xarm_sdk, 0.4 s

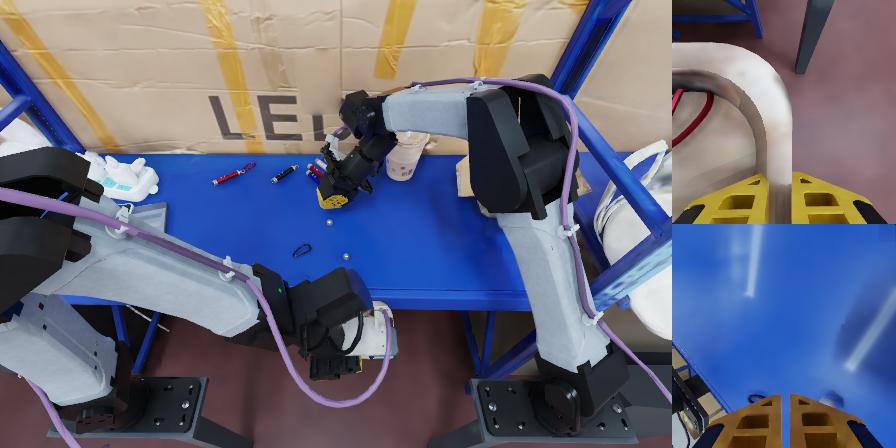R 369 29 46, -21 63 -75, 24 -71 -66, 0. L 79 -29 -20, 0 -49 -87, -100 0 0, 5. Camera -89 -7 542, 63 2 -78, 1 -100 -2
right.set_servo_cartesian([369.1, 29.3, 45.6, -138.7, -0.1, 18.7])
right.set_gripper_position(0)
left.set_servo_cartesian([78.6, -29.2, -19.7, 179.8, -29.4, -90.0])
left.set_gripper_position(47)

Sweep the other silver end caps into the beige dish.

right.set_servo_cartesian([391.6, 39.4, 31.3, -138.3, 0.4, 23.0])
left.set_servo_cartesian([73.3, -3.7, -27.6, 179.1, -28.5, -89.5])
left.set_gripper_position(0)
